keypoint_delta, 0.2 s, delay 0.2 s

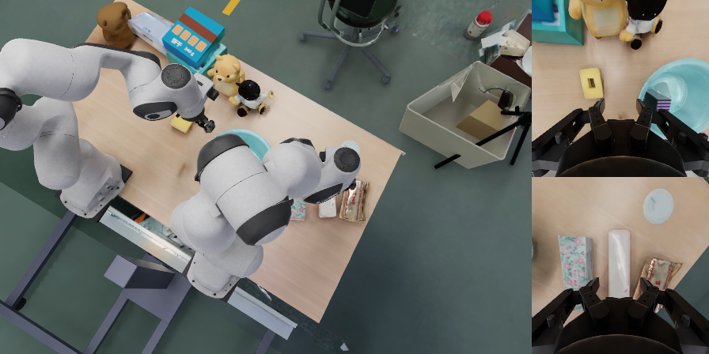R 211 1404 316, 1 100 -1, 100 -1 1, 80. L -207 1324 511, 3 100 1, 82 -2 -57, 62. Camera 1468, 0 97 25, 100 0 0

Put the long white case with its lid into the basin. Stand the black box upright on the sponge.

R500500500496501500505500500 L546500453497501494490498500
